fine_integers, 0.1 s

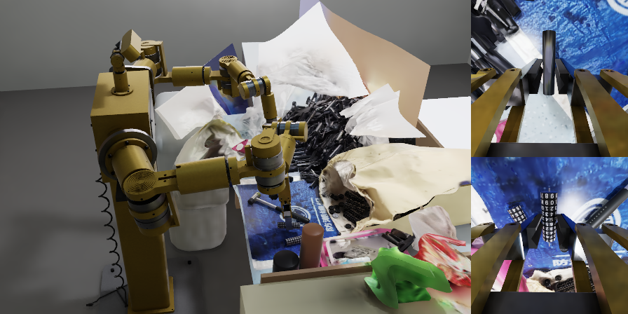R 474 -227 45, 16 -3 -99, 17 99 0, 20. L 509 65 43, 17 -16 -97, -65 -76 1, 19. Camera 111 -1490 1211, 11 82 -56, 99 -14 0
47376,-22687,4453,2547,29649,-216,2034,50918,6533,4268,28426,-10481,3345,1905

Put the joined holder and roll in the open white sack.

47225,-21570,9846,2826,29692,1154,0,49462,5891,9075,27699,-9357,3102,0
